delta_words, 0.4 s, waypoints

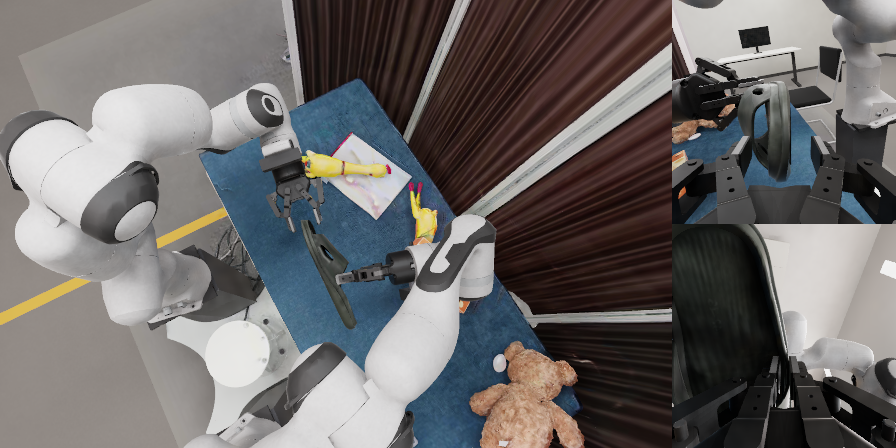R 31 886 102, -98 -8 -20, 11 -98 -14, 8. L -60 900 235, 32 21 -93, -95 14 -29, 52. Camera 1162, 1 97 25, 100 -1 0

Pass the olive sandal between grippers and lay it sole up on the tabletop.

R right 0 tipaway 1 tipright 1 close 8 L right 4 down 2 near 11 tipaway 0 close 1
